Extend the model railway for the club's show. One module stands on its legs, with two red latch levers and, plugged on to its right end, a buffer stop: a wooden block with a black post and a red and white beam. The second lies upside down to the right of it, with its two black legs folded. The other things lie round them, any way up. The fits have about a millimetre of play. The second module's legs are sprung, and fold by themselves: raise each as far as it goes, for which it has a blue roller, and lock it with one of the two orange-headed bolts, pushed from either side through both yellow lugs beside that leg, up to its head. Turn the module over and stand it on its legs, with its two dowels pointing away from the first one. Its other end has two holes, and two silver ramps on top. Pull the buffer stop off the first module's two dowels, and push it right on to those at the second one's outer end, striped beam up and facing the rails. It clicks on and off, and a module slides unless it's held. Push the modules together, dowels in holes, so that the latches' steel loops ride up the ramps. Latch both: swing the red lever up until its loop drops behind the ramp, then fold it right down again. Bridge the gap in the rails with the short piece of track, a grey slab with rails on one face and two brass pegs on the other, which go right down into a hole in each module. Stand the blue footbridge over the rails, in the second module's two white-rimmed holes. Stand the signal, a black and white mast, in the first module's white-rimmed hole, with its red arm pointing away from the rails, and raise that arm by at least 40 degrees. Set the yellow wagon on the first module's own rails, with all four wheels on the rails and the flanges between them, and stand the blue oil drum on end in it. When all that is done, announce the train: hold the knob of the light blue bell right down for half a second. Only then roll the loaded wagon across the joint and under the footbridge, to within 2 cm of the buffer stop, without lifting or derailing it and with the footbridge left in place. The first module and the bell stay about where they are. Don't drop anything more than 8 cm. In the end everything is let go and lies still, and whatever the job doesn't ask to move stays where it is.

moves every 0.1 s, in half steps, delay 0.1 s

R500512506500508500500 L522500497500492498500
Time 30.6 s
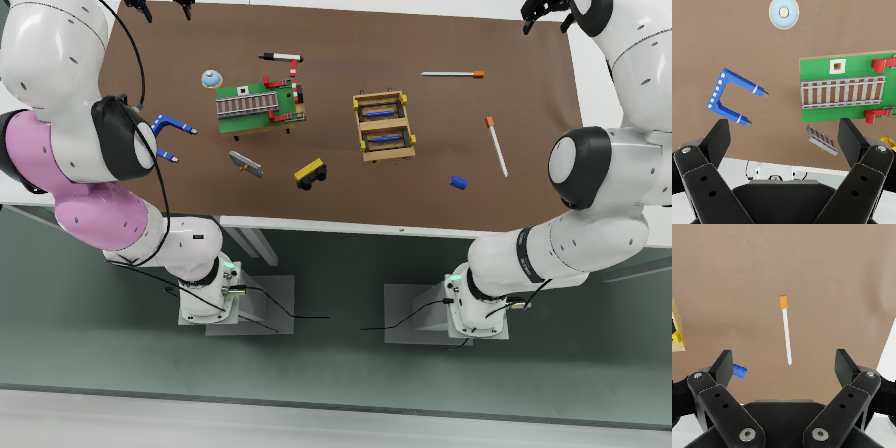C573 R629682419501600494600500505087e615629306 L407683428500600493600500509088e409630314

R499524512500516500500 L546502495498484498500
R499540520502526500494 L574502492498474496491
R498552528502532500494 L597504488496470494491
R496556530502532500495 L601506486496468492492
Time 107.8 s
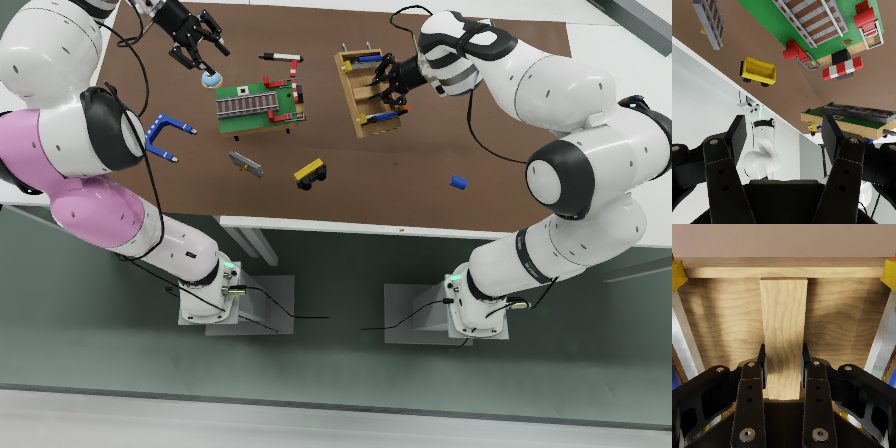C573 R530729414425565507529543414029e606630310 L437699411565569468543502590065e405630317

R470410532525482545490 L581490549464478466511
R468416536525482545490 L579490550464478464508
R468420538523482545490 L577490552466478464511
R468424542523482545490 L575490552466476464500
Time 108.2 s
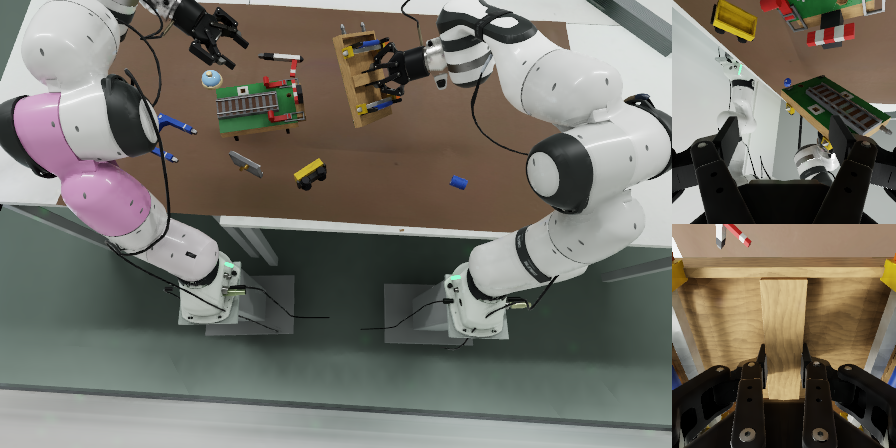C573 R526718417412546506526560424029e607631312 L449698416579552467532512594076e408632324

R468424542523480545490 L577492552466476464511
R468422542523480545490 L579492548466476464507
R468422540523480545490 L581494545466476462508
R466422540523480547490 L583494543466476462500
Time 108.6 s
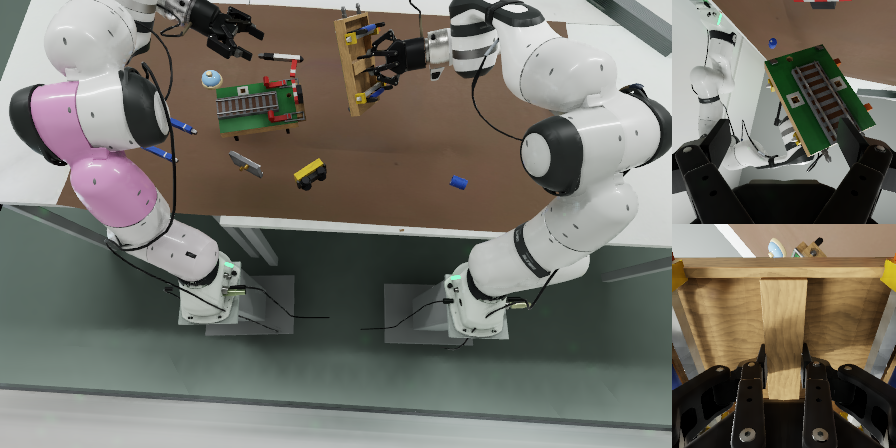C573 R521709422403525501519573435029e607634320 L461697422590533471522525594087e410634330

R468424538523480545490 L581496545468474462500
R468426536520480543490 L581496547468474462500
R472436532516482537490 L579498550468472464500
R475444525514486531490 L577500552470472466500
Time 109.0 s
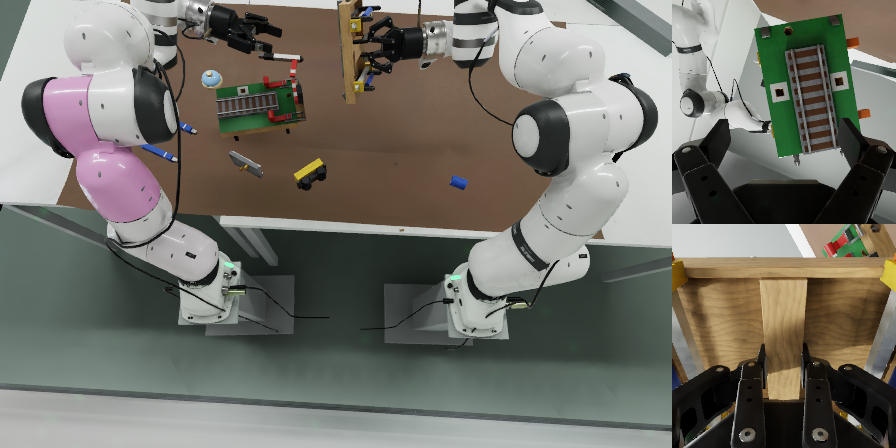C573 R517700426400504493508584446029e607639330 L473695425597512477516538591087e413636333

R481456517507490522490 L555502543478478473500
R484466509503494512490 L546502535485482481500
R488470503500496508490 L540498532491486484500
R492472498 L538496532493486486500
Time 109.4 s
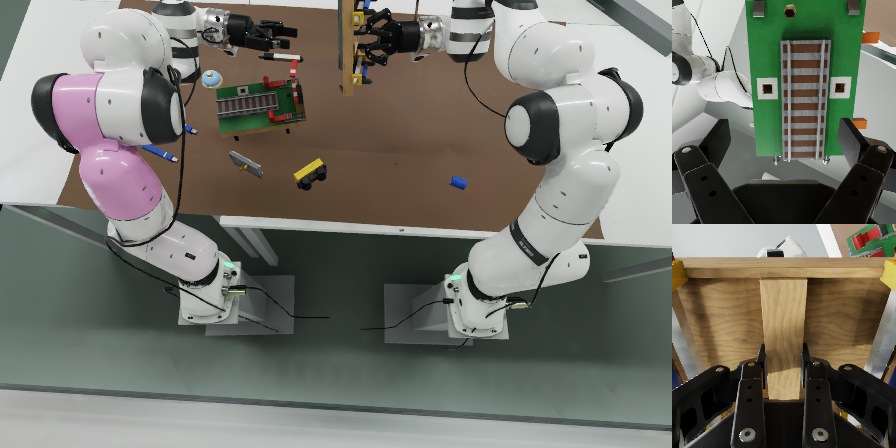C573 R516697430401495488502587451029e607643336 L483695428599500485513547587087e415637334

R492474494 L538496530495488488500
R494476494 L528498528497490490500
R494476494 L521496525497492490500
R494480496 L517496525500492492500
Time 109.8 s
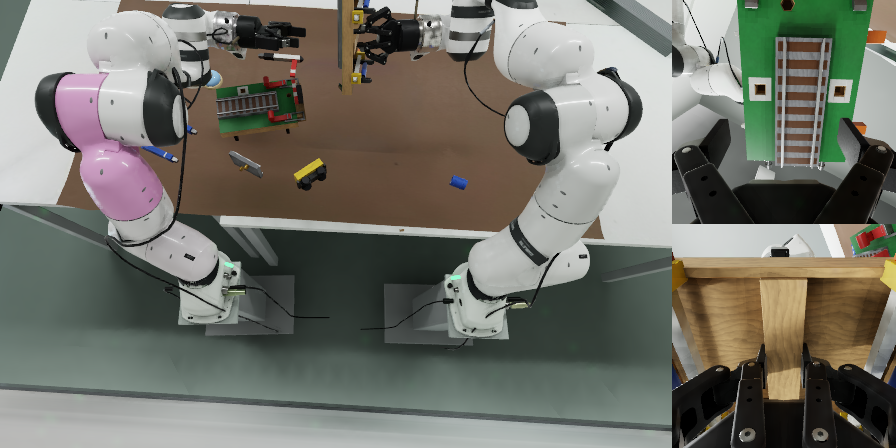C573 R515696430401494488501587452029e607643336 L488695429599497487513550586087e416637334

R496486498 L517498525500492492500
R498492498 L519498525502492492500
R500496498 L521498525502492492500
L519498525502492494500
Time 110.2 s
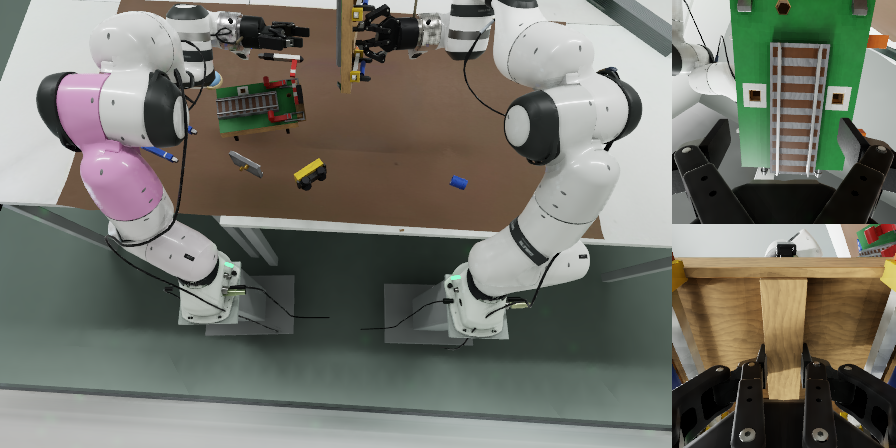C573 R514694429401493487500587452029e607643336 L491695428599496487513550586087e417637334

L513498525502492494500
L507498526502492494500
L503496526502492492500
L503496526502492492500
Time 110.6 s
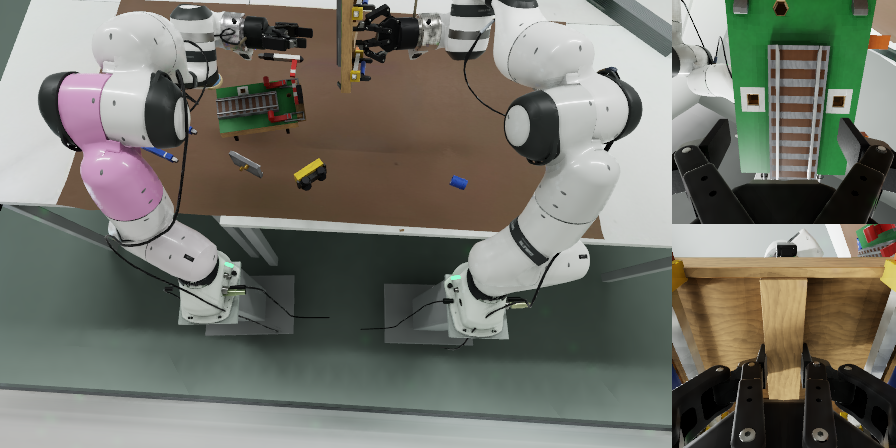C573 R514694429401493487500587450029e607643336 L493695429599496487513550586087e417637334

L501500520502494494500
L501504514
L499506510
L496504508
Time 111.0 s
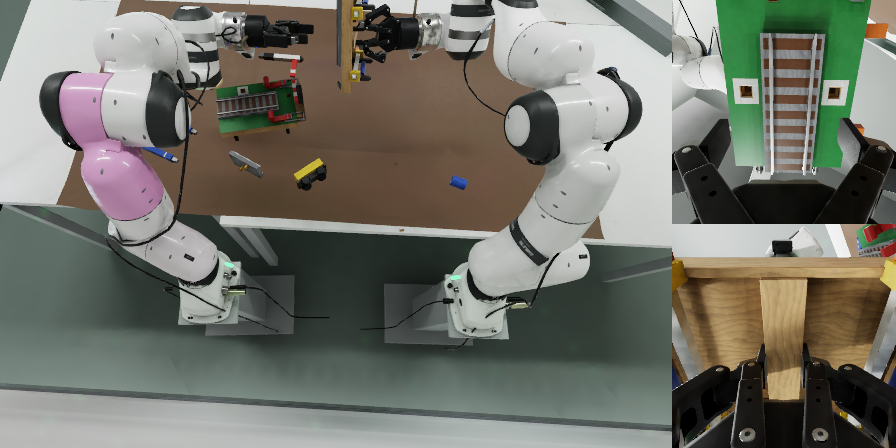C573 R514694429401493487500587450029e607643336 L493694431599494490511550586087e417637334

L498502504
hold
L500496500
L500496500
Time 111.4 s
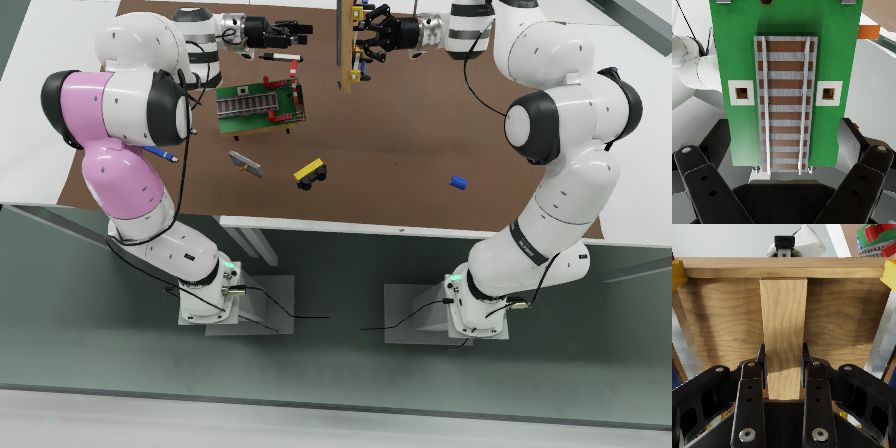C573 R514694429401493487500587450029e607643336 L493695431599494491511549586087e417637335

L500496500
L500496500
hold
hold
hold
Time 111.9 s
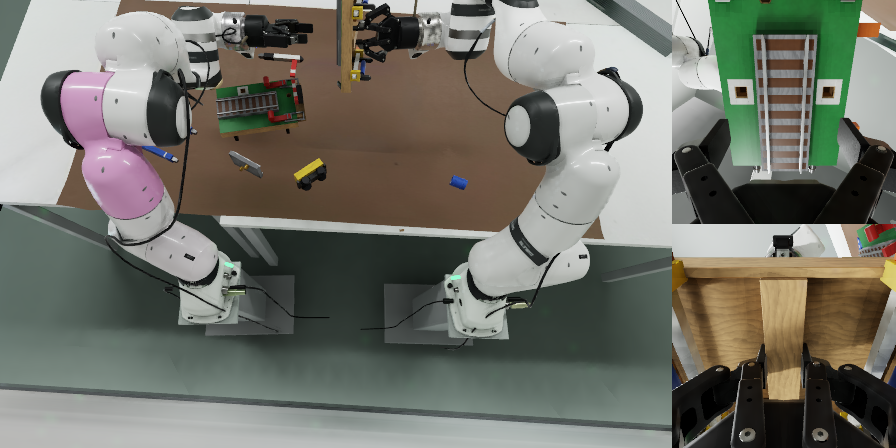C573 R514693429401493487500587450029e607643336 L493694432599494491511549587087e417637335

hold
hold
hold
hold
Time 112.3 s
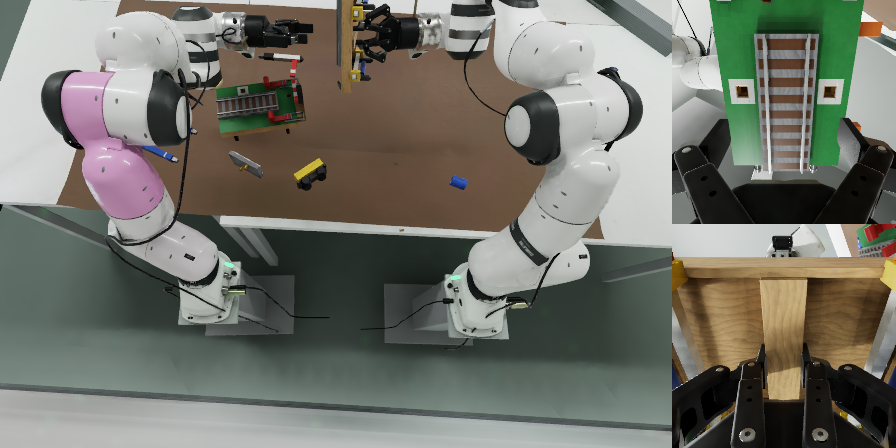C573 R515694429401493487500587450029e607643336 L493694432599493491511549587087e418637335

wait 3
L510500497
L520500497
L534500496498498500500
L546498495
L552498499
L556500501
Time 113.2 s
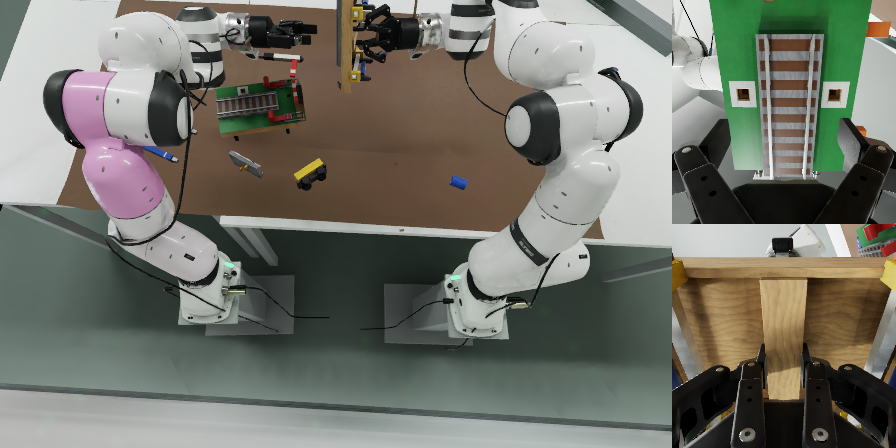C573 R515694429401493487500587450029e607643336 L496694430599493489513549586087e418637335

L554500501
L554498503
L538498504
L536498506
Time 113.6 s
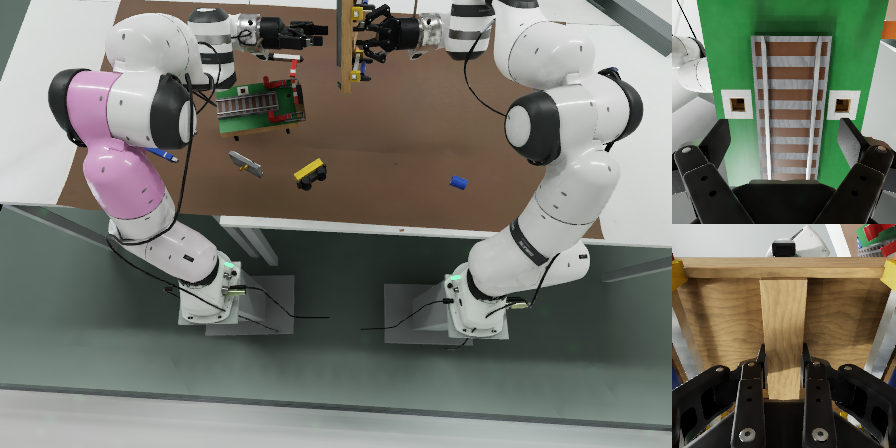C573 R515694429401493487500587450029e607643336 L503694429599492489513549586087e420637335

L532500506
L534500506498494502500
L528500506
L528502506
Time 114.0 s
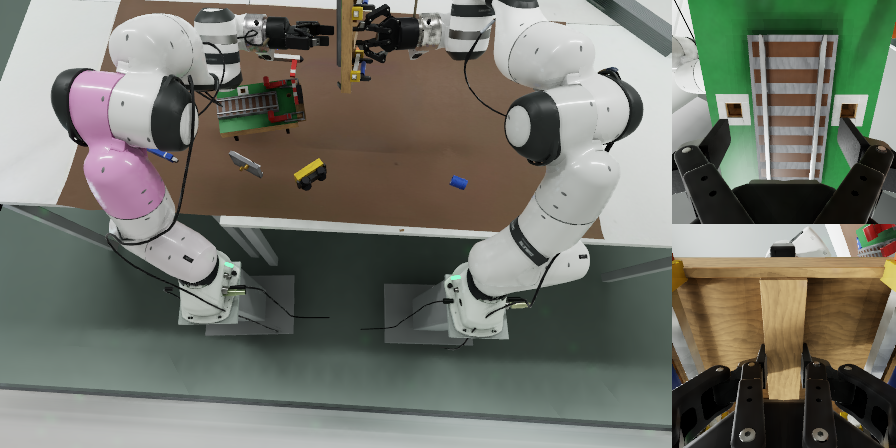C573 R515694429401493487500587450029e607643336 L507693429599492489513549586087e421637335

L526502507
L528502506
L528500506
L526500507
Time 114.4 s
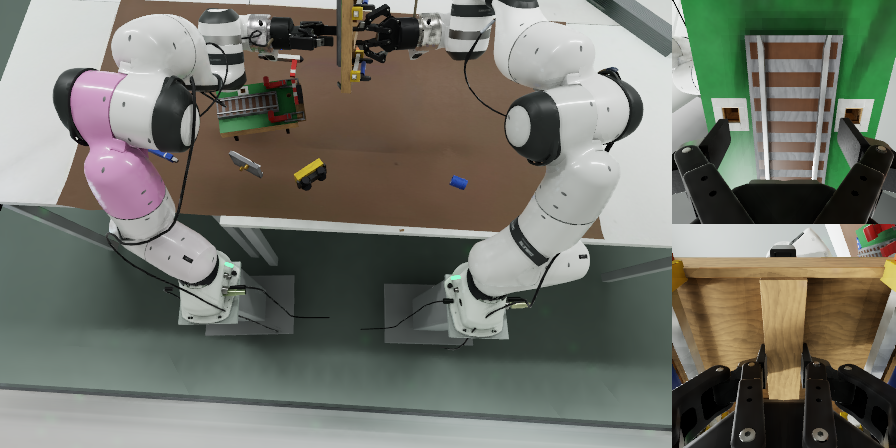C573 R515694429401493487500587450029e607643336 L509693429599492489513549586087e421637335

L522502507
L517502509
L513502509
L511502509
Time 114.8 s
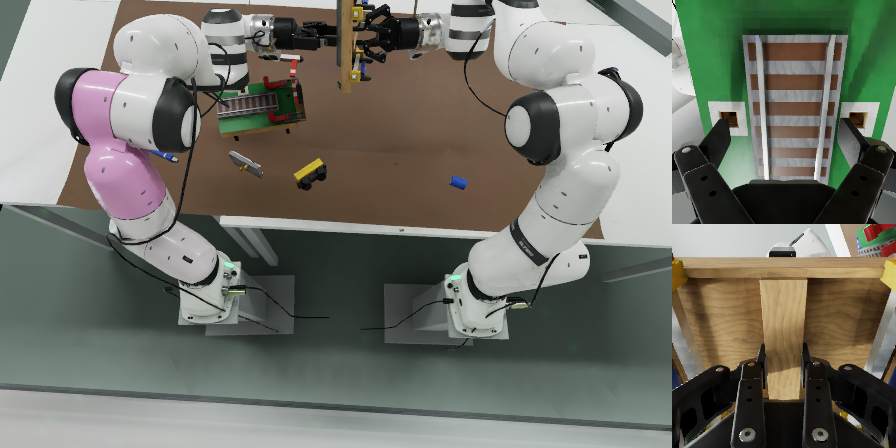C573 R515694429401493487500587450029e607643336 L511693429599492489513548587087e422637334

L511502509
L511502509
L510502505
L506500502
hold
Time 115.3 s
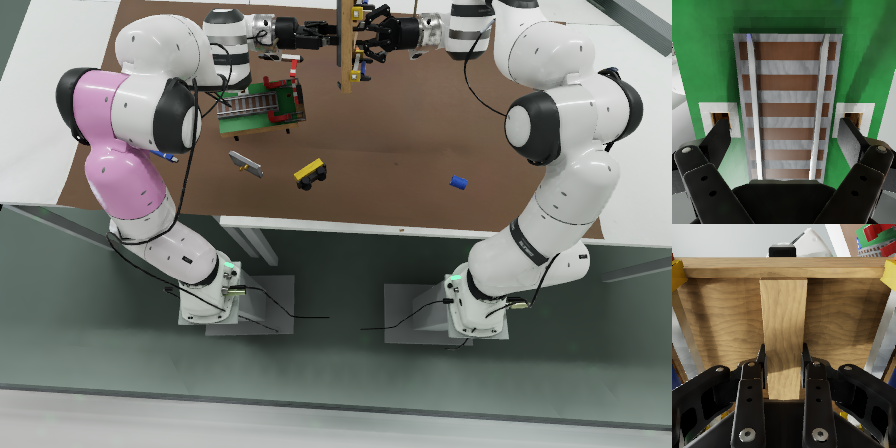C573 R515694429401493487500587450029e607643336 L512693430599493491511549586087e422637334

hold
hold
hold
hold
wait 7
